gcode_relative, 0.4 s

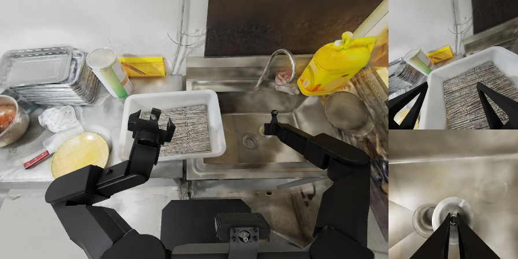R 560 -359 -158, 41 -3 -91, -4 -100 1, 12. L 422 225 237, 94 0 -35, -12 -94 -32, 99. Camera 128 90 750, 43 -1 -90, -1 -100 1

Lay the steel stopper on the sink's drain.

T1 G91 G1 X-22.7 Y40.5 Z-3.3 A0.2 B1.8 C5.9 S5.1
